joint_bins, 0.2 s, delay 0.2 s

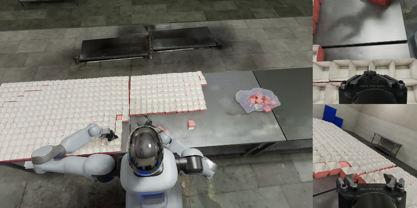R joints -65 62 -16 109 -2 -16 1, 462 69 147, 74 63 -24, 67 -65 36, 78. L joints 5 -9 71 -107 -20 10 38, 350 267 39, 13 -43 -89, -99 0 -15, 2. Camera -186 -28 1428, 52 -4 -85, -7 -100 0

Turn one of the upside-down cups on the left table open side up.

128 128 128 128 128 128 128 201 128 127 127 129 127 128 130 43
